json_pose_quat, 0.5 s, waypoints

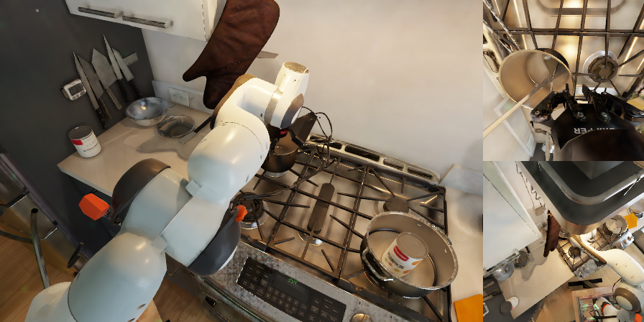R 684 263 149, -6 16 -98, -89 -46 -2, 38. Camera 214 -251 788, 40 59 -70, 82 -57 -1
{"arm": {"position": [0.684, 0.263, 0.149], "rotation": [0.055, -0.852, 0.516, 0.068], "gripper": 0.038}}

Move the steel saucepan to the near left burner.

{"arm": {"position": [0.685, 0.268, 0.123], "rotation": [0.066, -0.851, 0.517, 0.062]}}
